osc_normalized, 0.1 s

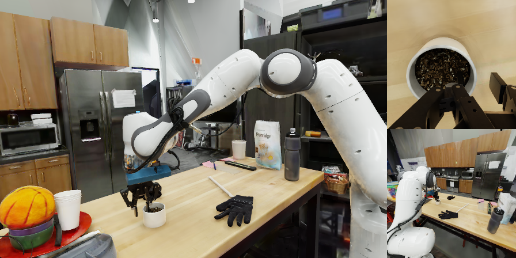R 564 356 51, 1 1 -100, 17 98 1, 37. Camera -125 661 432, 78 -62 -14, -63 -78 -4

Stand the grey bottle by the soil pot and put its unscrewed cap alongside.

[-0.003, -0.019, 0.118, 0.000, 0.000, 0.000, 0.19]
